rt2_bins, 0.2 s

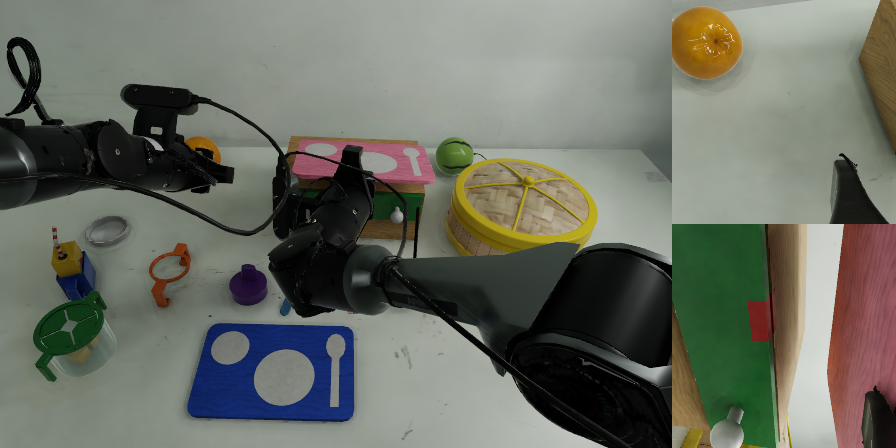R 497 -26 162, 93 -31 -18, 18 -3 98, 6. L 510 196 168, 77 -18 -61, -22 -97 0, 29. Camera 12 19 520, 74 -1 -67, -1 -100 1

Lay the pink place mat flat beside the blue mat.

0 90 111 136 134 136 132 255 128 128 128 128 128 128 179
